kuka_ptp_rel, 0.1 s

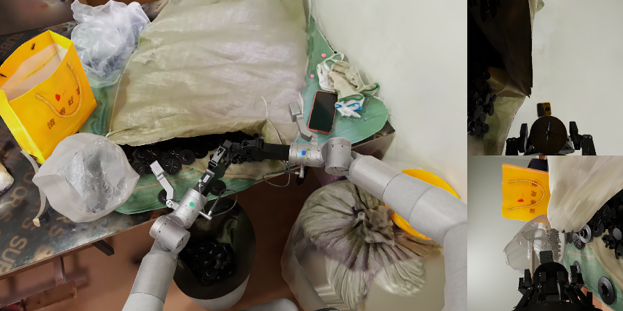R joints 45 40 -69 -57 124 38 34, 543 -125 129, 46 88 -12, 3 -15 -99, 15. L joints -22 0 29 -52 -94 26 -30, 544 -98 126, 63 -76 18, -8 16 98, 59. Camera 116 19 876, 48 -15 -87, -29 -96 0

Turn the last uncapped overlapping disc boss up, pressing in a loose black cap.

R: GRIP(0.2)
L: PTP_REL {A1 0.13, A2 -0.08, A3 -0.04, A4 -0.06, A5 -0.02, A6 -0.11, A7 -0.01}
L: GRIP(62.4)
